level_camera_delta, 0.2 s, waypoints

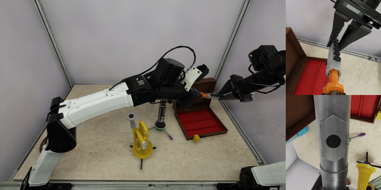R 324 369 435, -47 81 36, 12 46 -88, 20. L 205 329 395, 87 37 32, 35 0 -94, 10. Camera 659, 0 64 77, 100 0 0

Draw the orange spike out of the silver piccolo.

R527515512500498501489 L465483487500500502493
